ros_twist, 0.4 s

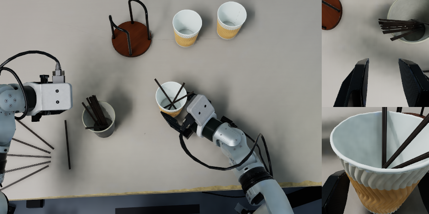R 379 -44 39, 60 76 -26, 79 -62 0, 62. L 354 186 143, 32 -48 -82, -94 -5 -34, 32. Camera 65 -18 939, 32 0 -95, 1 -100 0

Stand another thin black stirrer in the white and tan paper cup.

right_twist: {linear: {x: 0.000, y: 0.000, z: 0.000}, angular: {x: 0.00, y: 0.00, z: 0.00}}
right_gripper: {position: 0.059}
left_twist: {linear: {x: -0.054, y: 0.057, z: -0.069}, angular: {x: 0.34, y: 0.20, z: -0.19}}
left_gripper: {position: 0.032}
